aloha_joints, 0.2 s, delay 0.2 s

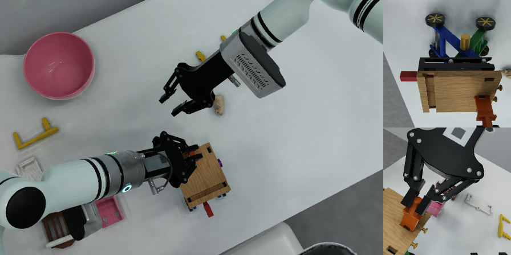R joints 52 92 -124 -35 126 71 228, 392 -43 174, 0 80 -60, 86 30 40, 25. L joints -40 -94 120 87 -89 -61 -125, 291 -31 193, -4 -71 -71, 100 -7 1, 9. Camera 171 35 949, 21 -11 -97, -47 -88 0
[-0.696, -1.636, 2.096, 1.518, -1.554, -1.059, -2.188, 0.15, 0.905, 1.611, -2.161, -0.605, 2.195, 1.240, 3.986, 0.40]

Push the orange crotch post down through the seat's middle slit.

[-0.664, -1.665, 2.114, 1.479, -1.546, -1.030, -2.123, 0.00, 0.905, 1.611, -2.161, -0.605, 2.195, 1.241, 3.986, 0.39]
